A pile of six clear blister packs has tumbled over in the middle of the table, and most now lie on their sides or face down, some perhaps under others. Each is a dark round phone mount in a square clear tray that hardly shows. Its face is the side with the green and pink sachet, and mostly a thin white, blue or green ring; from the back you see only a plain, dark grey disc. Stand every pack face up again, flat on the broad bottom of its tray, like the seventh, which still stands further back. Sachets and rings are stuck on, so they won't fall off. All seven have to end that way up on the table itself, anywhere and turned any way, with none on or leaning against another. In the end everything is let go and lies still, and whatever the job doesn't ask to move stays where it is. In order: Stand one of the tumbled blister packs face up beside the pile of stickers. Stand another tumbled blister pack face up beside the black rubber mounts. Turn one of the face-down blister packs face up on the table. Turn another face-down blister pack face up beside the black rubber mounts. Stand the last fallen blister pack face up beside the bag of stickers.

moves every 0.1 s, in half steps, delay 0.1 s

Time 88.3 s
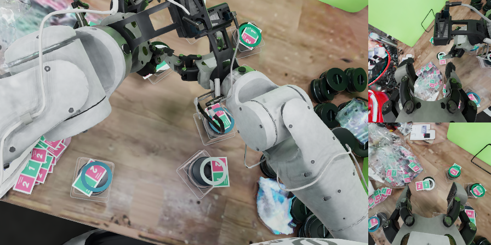C567 R551676344461557572588501547096e628647240 L530642332553557563549541423071e434607244

done
